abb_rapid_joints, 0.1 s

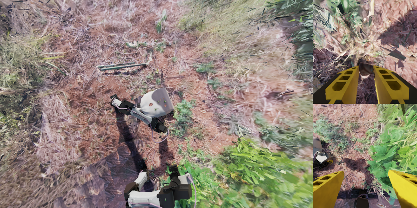R joints -13 78 100 -85 -7 -10, 274 -390 340, 45 2 -89, -2 -100 -3, 94. L joints -54 131 99 -37 0 0, 303 -72 48, 20 -29 -94, -81 -59 0, 29. Camera 259 -66 1229, 9 19 -98, 91 -43 0
T_ROB_R: MoveAbsJ [-13.3,78.2,100.0,-85.4,-6.9,-10.5], vmax, fine, tool0;
T_ROB_R: g_MoveTo 94.3;
T_ROB_L: MoveAbsJ [-54.0,130.7,98.7,-37.5,0.3,0.0], vmax, fine, tool0;
T_ROB_L: g_MoveTo 29.2;

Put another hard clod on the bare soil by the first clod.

T_ROB_R: g_MoveTo 94.4;
T_ROB_L: MoveAbsJ [-54.0,134.5,97.8,-33.9,0.3,0.1], vmax, fine, tool0;
T_ROB_L: g_MoveTo 0.0;
